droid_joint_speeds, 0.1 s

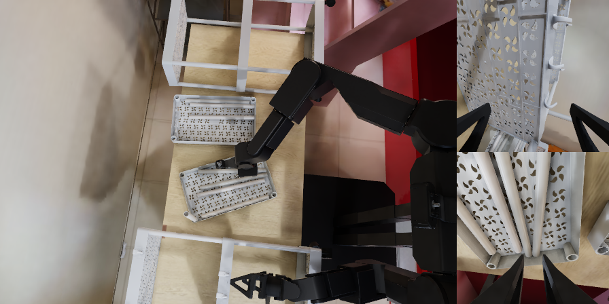R joints -69 28 101 -81 -100 -43 65, 444 -148 87, -16 2 -99, 17 -98 -5, 23. L joints 3 5 8 120 78 53 -16, 441 232 191, 92 0 -38, 38 1 92, 99. Camera 494 122 1285, 3 -26 -97, -99 -11 0

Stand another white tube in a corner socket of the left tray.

[0.03, -0.09, 0.07, 0.18, -0.01, -0.01, 0.09, 0.76, 0.00, 0.00, 0.00, 0.00, 0.00, 0.00, 0.00, 0.00]
